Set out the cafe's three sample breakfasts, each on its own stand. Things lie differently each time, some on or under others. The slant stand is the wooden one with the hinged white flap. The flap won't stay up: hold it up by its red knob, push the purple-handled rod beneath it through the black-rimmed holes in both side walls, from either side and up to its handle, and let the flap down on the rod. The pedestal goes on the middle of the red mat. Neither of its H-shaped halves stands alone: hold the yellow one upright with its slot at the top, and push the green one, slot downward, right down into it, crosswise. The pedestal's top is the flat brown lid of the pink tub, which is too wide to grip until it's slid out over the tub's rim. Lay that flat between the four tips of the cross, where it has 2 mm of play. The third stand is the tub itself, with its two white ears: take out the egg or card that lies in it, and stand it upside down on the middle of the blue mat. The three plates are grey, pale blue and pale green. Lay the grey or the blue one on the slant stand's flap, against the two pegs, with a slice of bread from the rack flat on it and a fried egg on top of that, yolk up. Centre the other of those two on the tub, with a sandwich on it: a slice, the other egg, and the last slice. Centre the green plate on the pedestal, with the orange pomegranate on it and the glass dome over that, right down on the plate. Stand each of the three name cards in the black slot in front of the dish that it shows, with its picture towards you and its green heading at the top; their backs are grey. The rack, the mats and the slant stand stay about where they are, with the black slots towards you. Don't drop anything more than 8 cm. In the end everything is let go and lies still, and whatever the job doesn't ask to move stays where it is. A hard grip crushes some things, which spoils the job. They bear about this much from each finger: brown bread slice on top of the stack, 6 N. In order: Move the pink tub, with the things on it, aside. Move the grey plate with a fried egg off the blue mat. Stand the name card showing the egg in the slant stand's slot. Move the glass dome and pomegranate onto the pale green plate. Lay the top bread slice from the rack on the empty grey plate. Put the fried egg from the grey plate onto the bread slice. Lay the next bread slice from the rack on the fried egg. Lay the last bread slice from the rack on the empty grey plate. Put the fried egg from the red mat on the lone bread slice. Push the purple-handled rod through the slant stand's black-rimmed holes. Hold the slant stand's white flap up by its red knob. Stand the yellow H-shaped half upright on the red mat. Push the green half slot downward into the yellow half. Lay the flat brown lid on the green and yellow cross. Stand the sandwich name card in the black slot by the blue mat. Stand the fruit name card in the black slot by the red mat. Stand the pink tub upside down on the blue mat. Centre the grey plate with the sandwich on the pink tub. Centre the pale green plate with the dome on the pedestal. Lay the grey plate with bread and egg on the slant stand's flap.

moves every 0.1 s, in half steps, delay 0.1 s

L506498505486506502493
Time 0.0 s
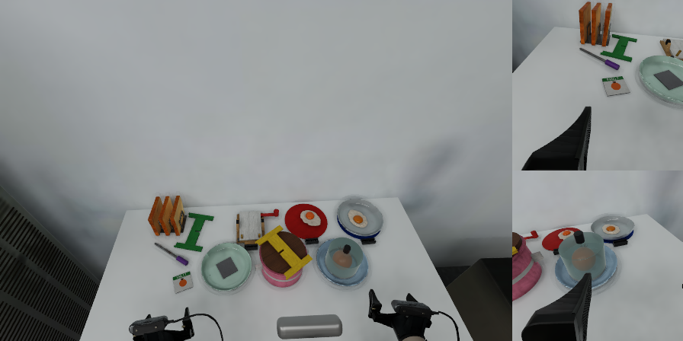C546 R593704324505535593599509491100 L434711313488547588599497516100

L514494508472510503493
L523488516464516507488
L527486521465520509491
L534492524465526509488
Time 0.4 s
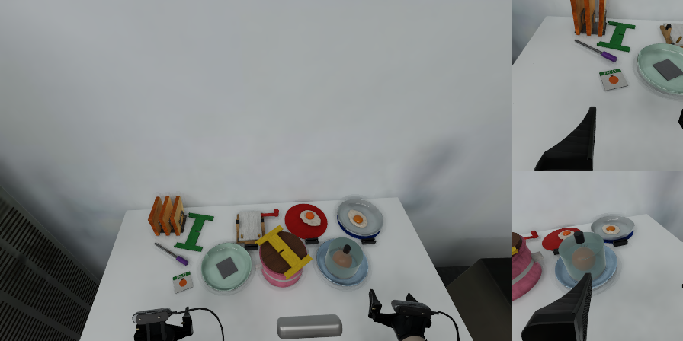C546 R593704324505535593599509491100 L436710315491559581600502510088

L539496525465528509492
L543496526468530508488
L545498527470532509491
L548496530473534509488
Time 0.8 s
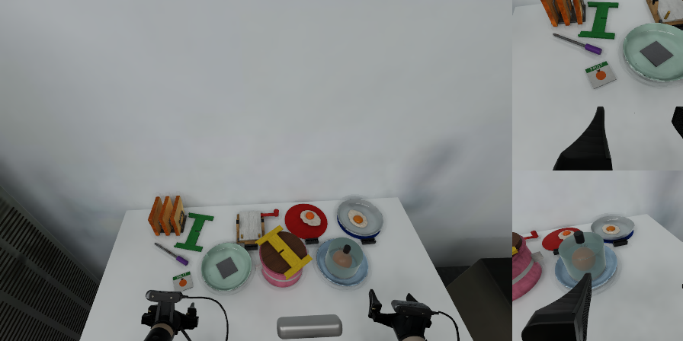C546 R593704324505535593599509491100 L441708319499572569599508493073

L551496532475536509492
L554498535478536508500
L557500534478538508500
L559502536478540508492
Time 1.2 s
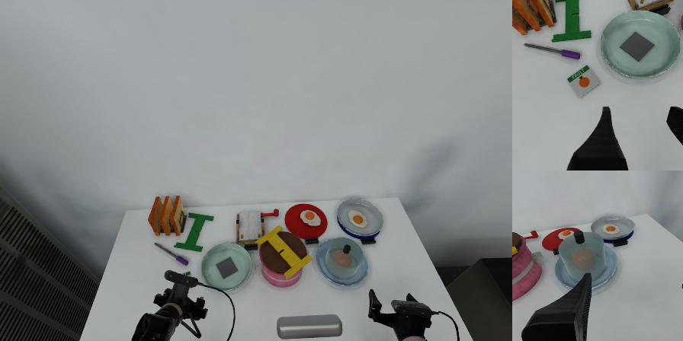C546 R593704324505535593599509491100 L449708325508581558595511472063

L560504537479540507492
L563506539481542505488
L566508539482542504491
L568510540483544502488
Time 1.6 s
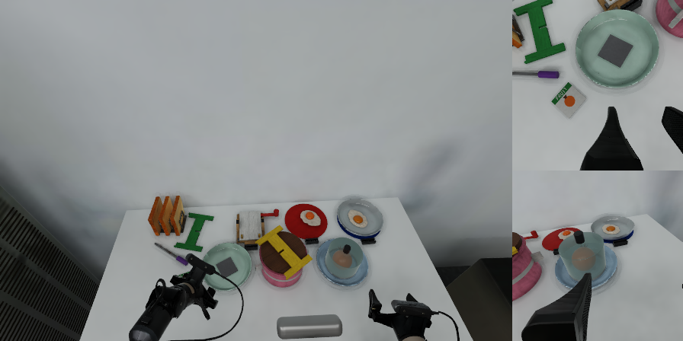C546 R593704324505535593599509491100 L459708331515588546586511450050

L570510540486544502491
L572510541487544500490
L574512542490546500494
L575514543491546498500
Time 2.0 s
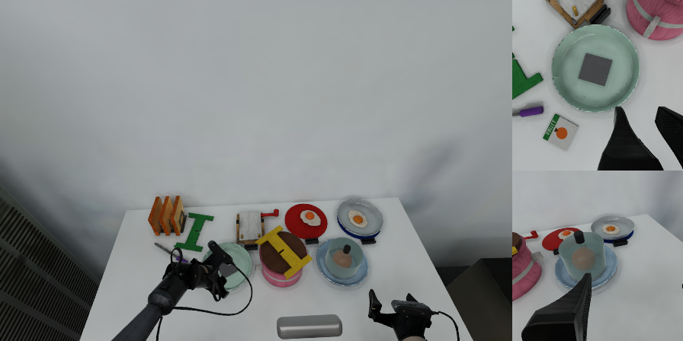C546 R593704324505535593599509491100 L469710339524591534571508430036

L578514543492546497500
L576516542494544495500
L569516536495540493500
L557514527497532495500
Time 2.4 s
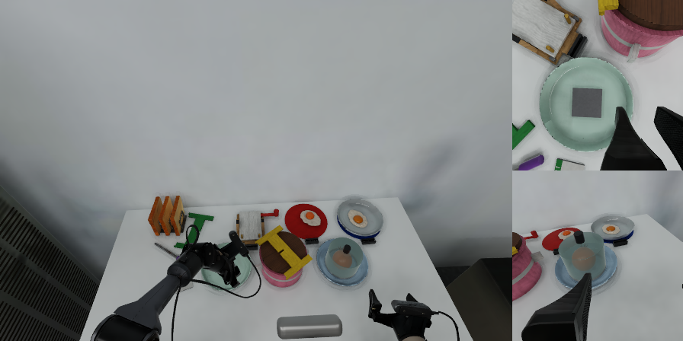C546 R593704324505535593599509491100 L481713347532592524551505414035

L548514520497526495500
L542514515497520495500
L534512511497516495500
L529510508497514495500
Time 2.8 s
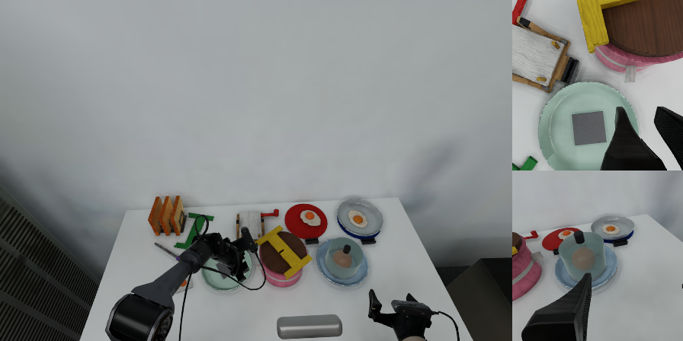C546 R593704324505535593599509491100 L488715352537591519539503408035

L526508505497512495500
L523508506498510496500
L523508503497510498500
L522508504497510498500
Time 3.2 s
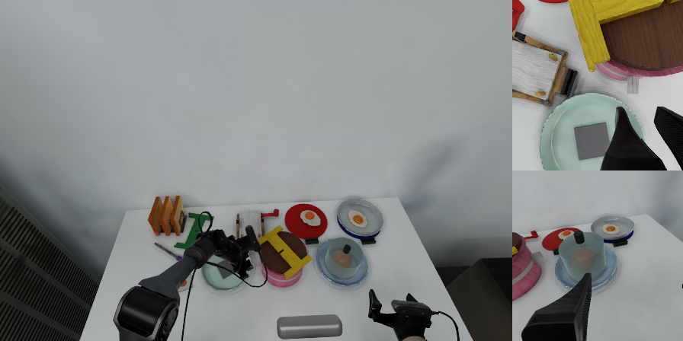C546 R593704324505535593599509491100 L491717354539590517534503406035

L520506503497508498500
L516504500497506498500
L511502496
L509500495
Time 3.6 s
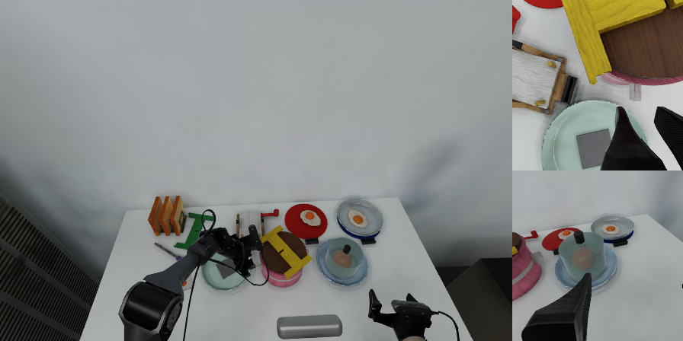C546 R593704324505535593599509491100 L493718355540590516531503405035

L509500495
L509500495
L507500495
L504500495
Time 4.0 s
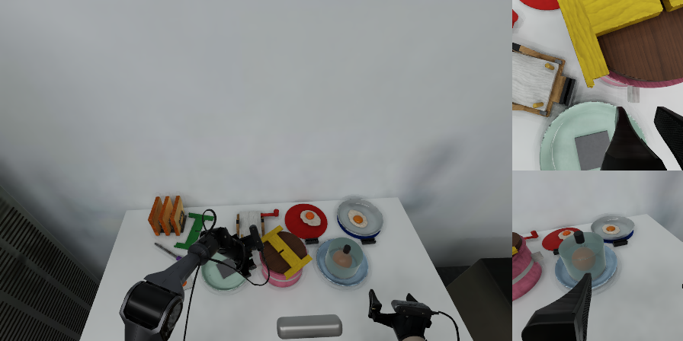C546 R593704324505535593599509491100 L493718355540590515530502405035

hold
hold
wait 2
L507522501
L516544502498500499500
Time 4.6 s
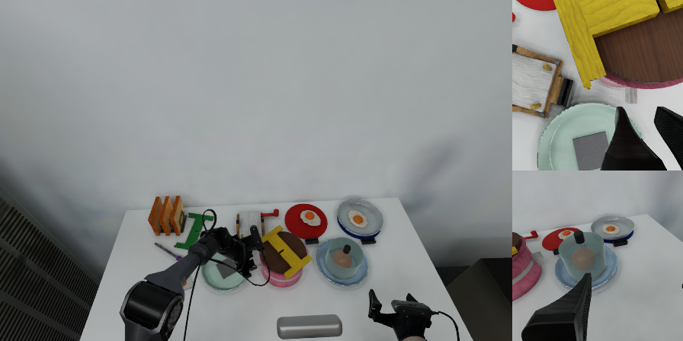C546 R593704324505535593599509491100 L494718354541590514530501404035

L520554500
L519556502
L515546504
L511536506
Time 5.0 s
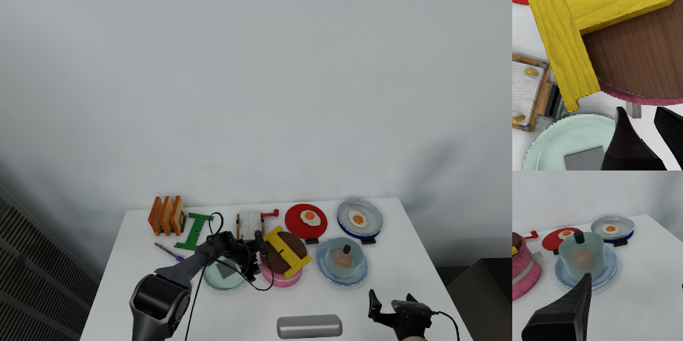C546 R593704324505535593599509491100 L497726354542590512529499404035

L503522505
L499512504
L496508502
L496506502
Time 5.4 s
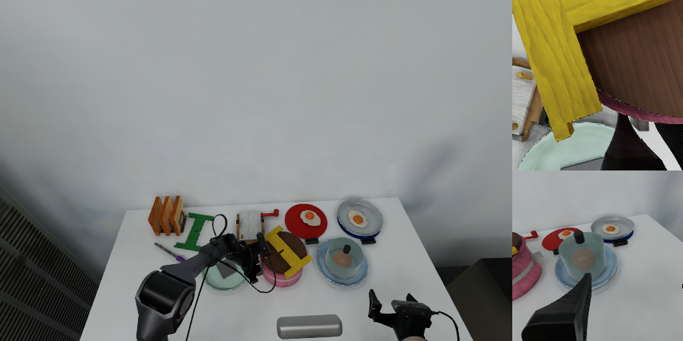C546 R593704324505535593599509491100 L499728355542590512529499404035

L497506500
L497506500
L497504500499498502465
L497502500499498502465
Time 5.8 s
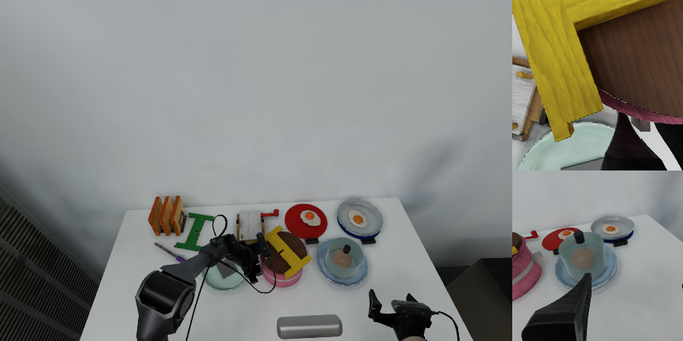C546 R593704324505535593599509491100 L499729355542590512529500404028

L497502500499500502480
L498502499499500502491
L498500499499500502491
L498500499500500500491
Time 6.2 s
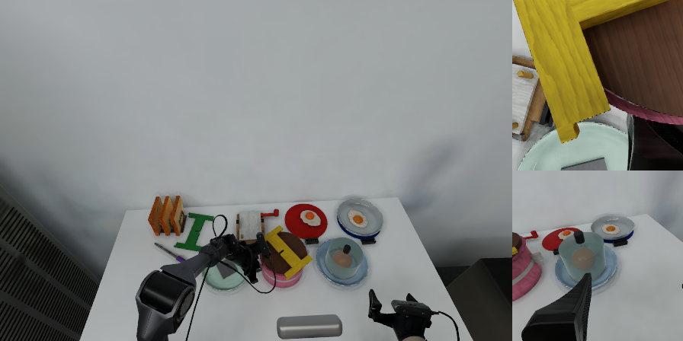C546 R593704324505535593599509491100 L499729355541590513529500404010

L498488499
L498476499
L498450499
L497424500
L499432502
L504442511505498497491
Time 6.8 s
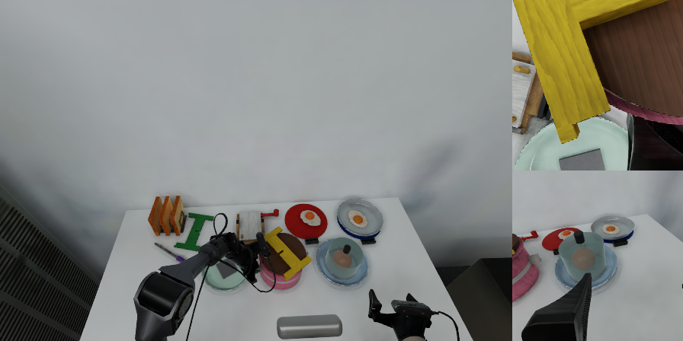C546 R593704324505535593599509491100 L497727353539592508529497404010

L508454519509498495491
L508458519511498493491
L509460517511498493491
L509462517511498493491
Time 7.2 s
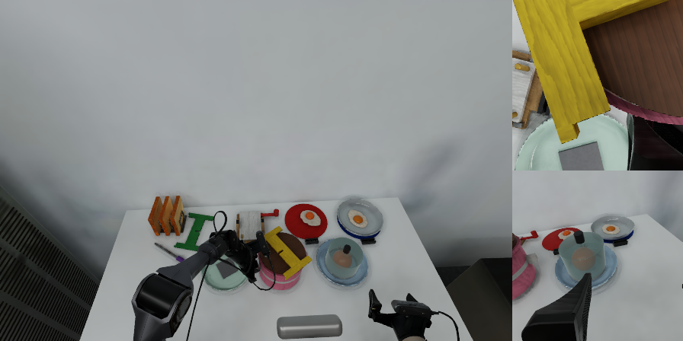C546 R593704324505535593599509491100 L497725352538592507529496404010

L509466515511498493491
L507476511507498495491
L505488507
L503496505
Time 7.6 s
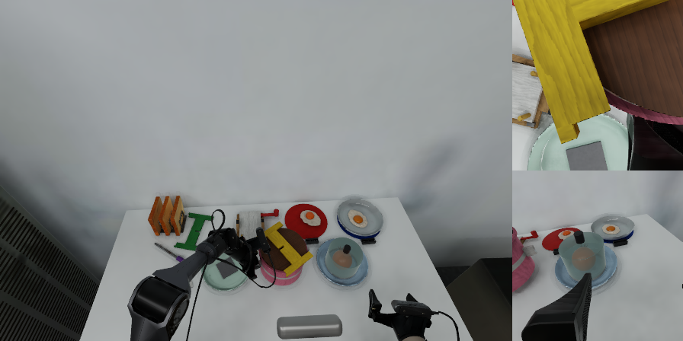C546 R593704324505535593599509491100 L498720354539591511529499404010

hold
hold
hold
hold
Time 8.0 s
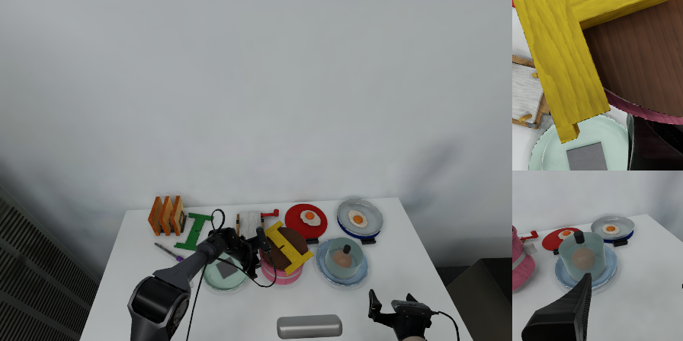C546 R593704324505535593599509491100 L498720354540591511529499404010

R504484508487502497500 L519490482500508500491
R509468517472504496500 L540480462500518500491
R508464519474504495500 L541480461500518500491
R513452528474504495500 L547484453499522502491
R517448536469504494500 L546492447499522502491
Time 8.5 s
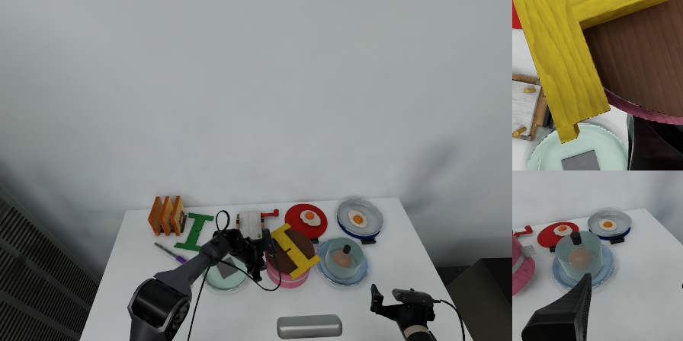C546 R594700327507546588599506489100 L504717350542590509523500403010

R519444540469504494500 L545496449499522504491
R521442544474502495500 L542498449499522504491
R523442546478500496500 L542500449498520503491
R525440550480496497500 L542500449498520503491
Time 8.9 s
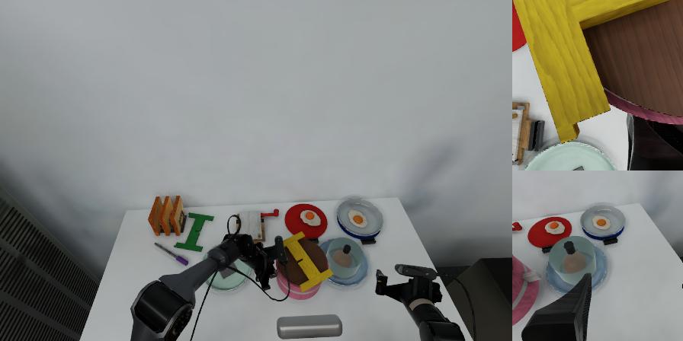C546 R598690333511559580599501485100 L511716343542590505511500401010

R514456537486496499500 L530500462499516504491
R515460539486492499500 L532504462499516504491
R519458548484488500500 L535508459499518504491
R524452557483484502500 L543510452499522504491
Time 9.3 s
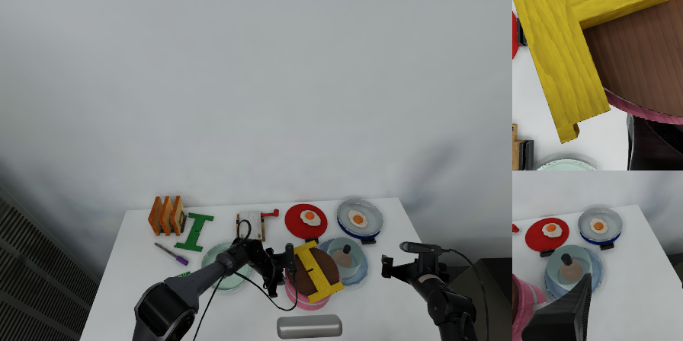C546 R601681340511565575599499487100 L518715337543590501502500400010

R514466541489488501500 L552516444498526503491
R505486519494492501500 L556522437498528506491
R501500506 L543522448498524506491
L541526451498522506491
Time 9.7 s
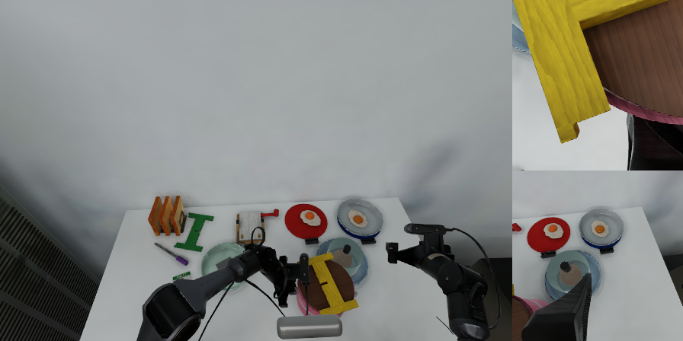C546 R604676346506570572600499492100 L527716329543590496490501400010

L537528456498520506491
L536530457499520504491
L526526467499516504491
L515530481499512504491
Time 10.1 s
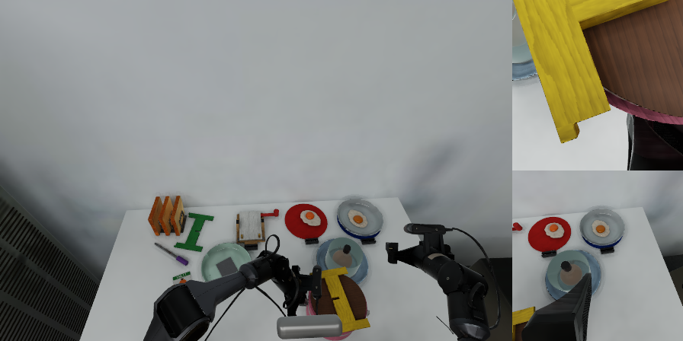C546 R604676346506570572600499493100 L533719322541591491480499402010

L510534490500506503491
L507536495
L508534493
L505534491499504502491
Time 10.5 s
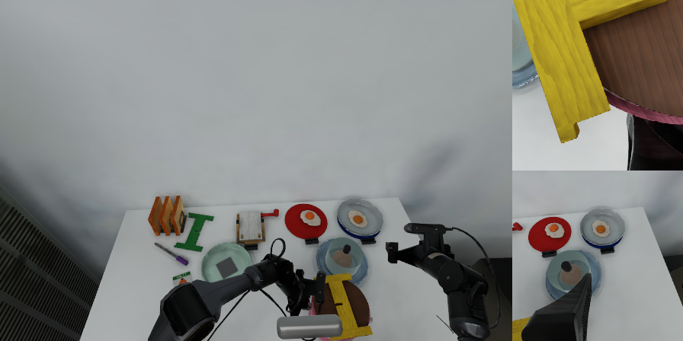C546 R604676346506570571600499493100 L535722321541591491477500403010

L501530488
L497530490498504503491
L496532492
L496532492
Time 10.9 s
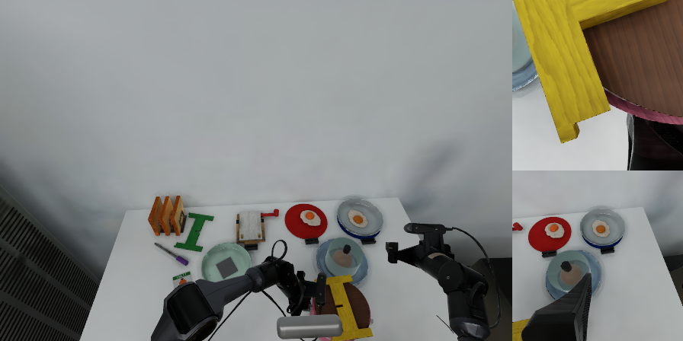C546 R604676347506570571600499493100 L536724321541591490477500403010

L496528492
L495522491
L495520491
L495518491
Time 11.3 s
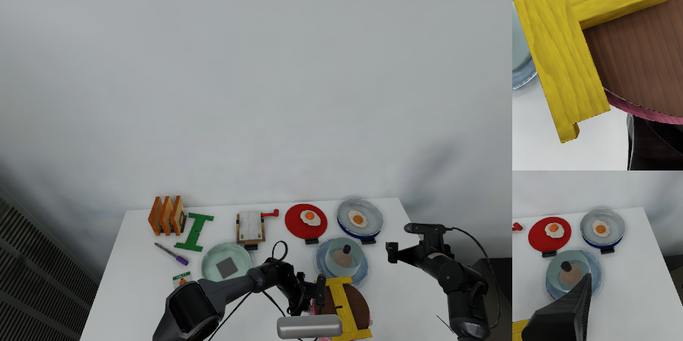C546 R604676347506570571600499493100 L536726321541591490476500403010

L496516492
L495516491
L496514492499502504525
L497510495499502504525
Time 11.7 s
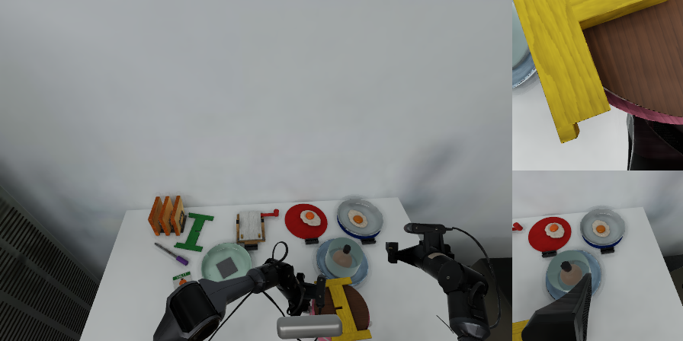C546 R604676347506570571600499493100 L536727320541591490476500403013

L497508498499502502519
L494508498
L494508498
L494508498
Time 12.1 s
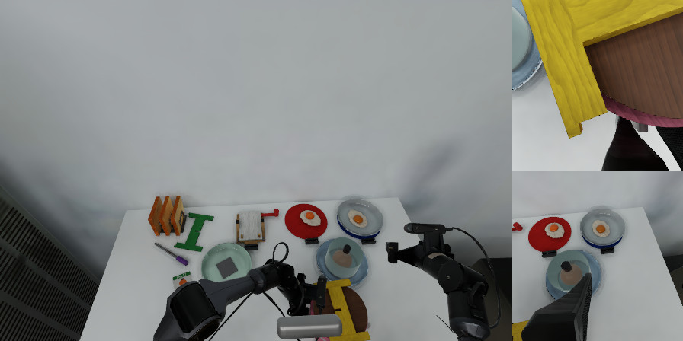C546 R604676347506570571600499493100 L536727320541591490476500403034

L494508498
L494506498
L494506498
L496506499
L496506499
L497504498
L497502498
hold
